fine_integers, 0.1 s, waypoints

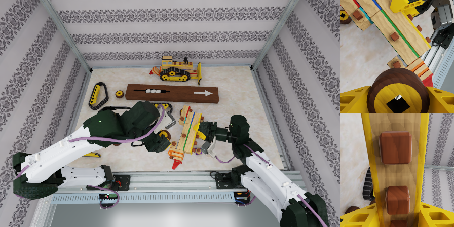R 194 -110 171, 31 92 -25, 7 24 97, 31. L 122 33 275, 18 -56 -81, -84 -52 17, 51. Camera -102 2 848, 49 1 -87, -1 -100 -1
19395,-10961,17051,3656,22971,17831,3135,12202,3346,27502,23382,-12254,6068,5111

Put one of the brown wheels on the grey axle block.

19263,-11092,16465,3726,23127,17669,0,11466,3306,25381,24343,-12509,3874,1082
